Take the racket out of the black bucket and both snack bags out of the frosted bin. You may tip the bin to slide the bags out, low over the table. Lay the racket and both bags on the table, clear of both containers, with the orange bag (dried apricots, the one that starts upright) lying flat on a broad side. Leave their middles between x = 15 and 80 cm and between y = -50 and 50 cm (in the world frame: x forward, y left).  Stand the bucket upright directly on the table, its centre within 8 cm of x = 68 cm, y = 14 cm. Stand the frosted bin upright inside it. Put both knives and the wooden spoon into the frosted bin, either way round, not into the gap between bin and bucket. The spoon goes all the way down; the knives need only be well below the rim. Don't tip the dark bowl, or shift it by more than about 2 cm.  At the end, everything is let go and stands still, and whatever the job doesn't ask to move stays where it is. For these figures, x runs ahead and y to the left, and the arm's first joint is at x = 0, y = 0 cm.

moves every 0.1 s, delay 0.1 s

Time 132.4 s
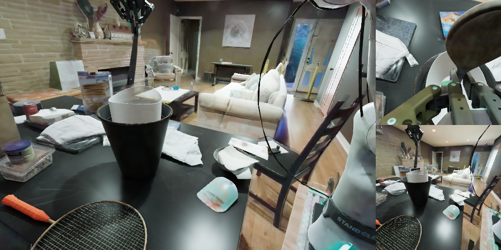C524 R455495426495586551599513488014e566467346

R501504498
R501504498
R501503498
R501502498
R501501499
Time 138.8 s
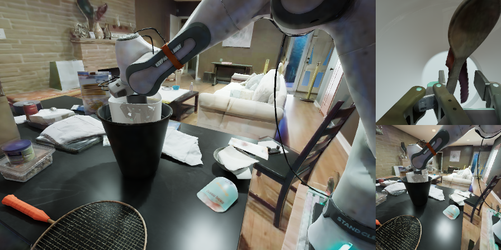C524 R454581427498595530599505489043e557478358

R501429500512501500500
R502422501512502500500
R502416503512503500500
R502413505511503499500
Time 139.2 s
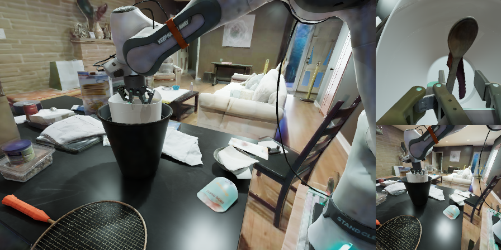C524 R454559426498593538599507490043e562472353

R501411505509503499500
R499411504507502500500
R505426483504502501500
R512441463502502503500
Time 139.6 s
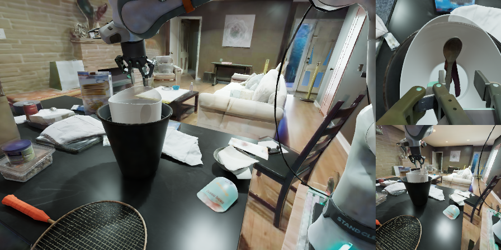C524 R456533424498590543599508488043e568466347

R519459443499502504500
R524470431497502505500
R526480438497503504500
R525485449498503504500
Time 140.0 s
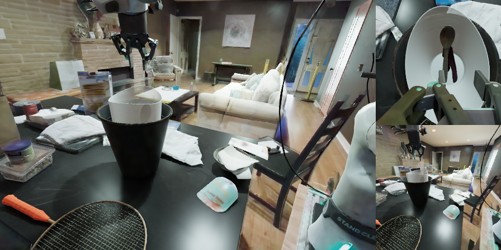C524 R460521407494591541599511489043e577461341

R518493471499504503500
R510499487500504502500
R504502497500503501500
R499504501500503501500
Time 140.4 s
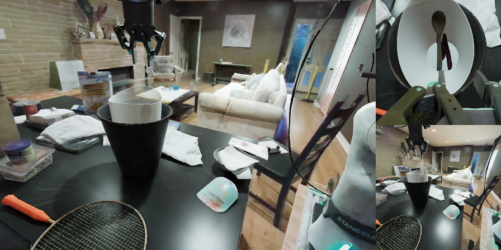C524 R466518399494591540599512488043e584458336

R496503502500503502500
R496501502501503502500
R495500502
R495499502
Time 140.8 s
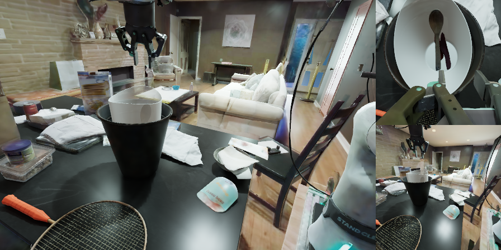C524 R466519399494592540598512486043e585458336

R495499502
R495500502
R496500502
R497500503
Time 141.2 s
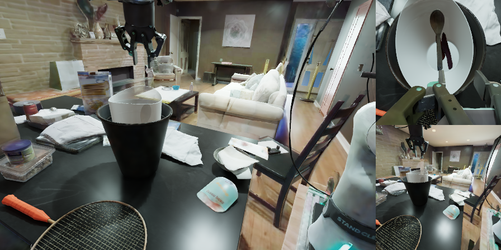C524 R465519398493591540598514485043e585458336

R498500503
R499500503
R499500503
R499499502
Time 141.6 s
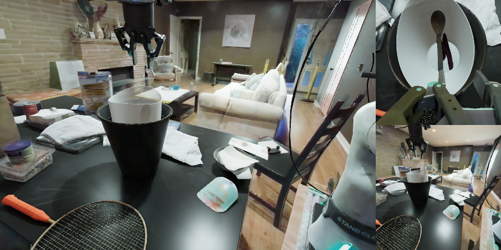C524 R465519399493591541598513486043e584458336

hold
hold
hold
hold
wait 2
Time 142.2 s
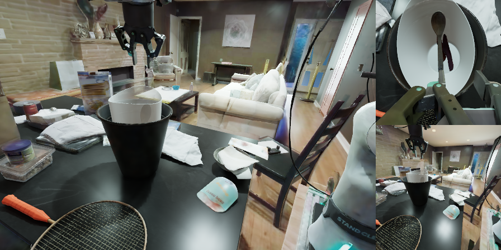C524 R465519399493591541598514486043e584458336

hold
R500501500499500500540
R500501500499500500540
R500501499499500500540
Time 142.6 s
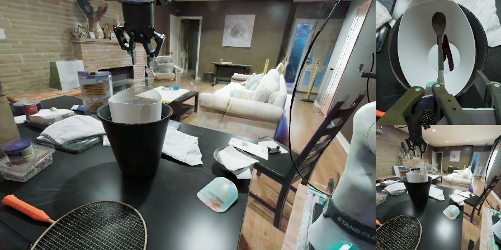C524 R465519400493591541598514486054e584458336

R500500499499500500535
R500500499499500500526
R501500499499500500517
R501500498499500500508
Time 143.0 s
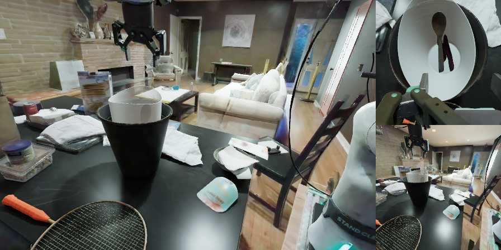C524 R465519400493591541598514486090e584458336

hold
hold
hold
hold
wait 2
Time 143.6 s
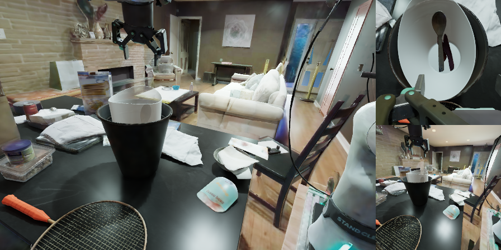C524 R464519399493591540598514485090e584458336

hold
hold
hold
hold
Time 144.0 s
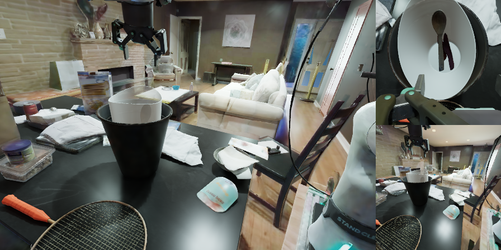C524 R464519399493591540598514485090e584458336

hold
hold
hold
hold
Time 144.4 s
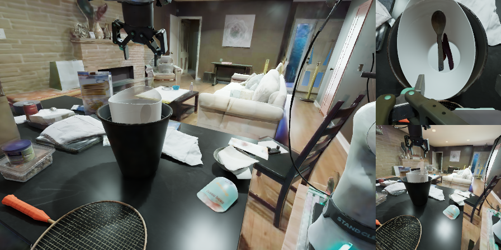C524 R465519399493591540598514485090e584458336

hold
hold
hold
hold
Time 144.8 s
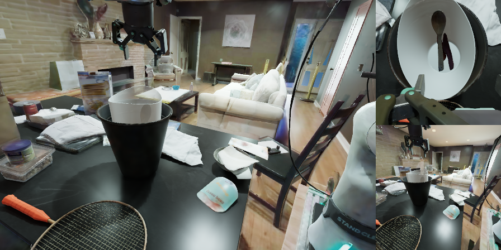C524 R465519399493591540598514485090e584458336

done
